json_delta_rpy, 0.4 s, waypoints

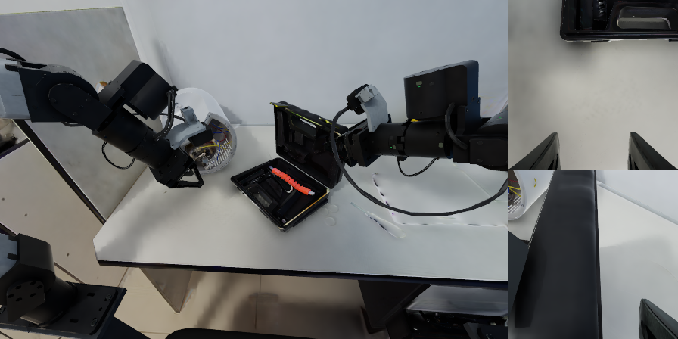R 320 -123 161, 68 59 -44, 68 -72 8, 56. L 229 191 124, 33 -36 -87, -73 -68 0, 45. Camera -86 6 413, 76 12 -64, 11 -99 -6

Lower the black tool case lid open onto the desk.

{"right": {"position": {"x": 24.1, "y": -27.6, "z": -14.5}, "rotation": {"roll": 14.4, "pitch": 16.1, "yaw": -6.7}, "grip": 0.56}}
